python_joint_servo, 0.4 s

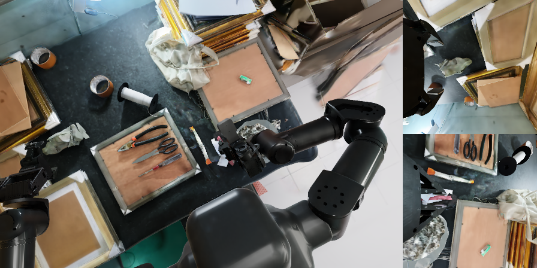R joints -48 -64 85 -150 -115 10 -84, 277 -137 73, 44 4 -90, 10 -100 1, 27. L joints -23 86 -35 -102 170 -4 45, 507 475 133, 57 -7 -82, 80 -21 57, 104. Camera 225 -3 967, 13 -7 -99, -43 -90 0
right.servo_j([-0.833, -1.120, 1.488, -2.618, -2.009, 0.169, -1.469])
right.gripper.move(0.027)
left.servo_j([-0.393, 1.496, -0.603, -1.778, 2.968, -0.063, 0.786])
left.gripper.move(0.104)

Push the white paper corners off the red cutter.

right.servo_j([-0.799, -1.078, 1.507, -2.636, -1.970, 0.124, -1.523])
right.gripper.move(0.026)
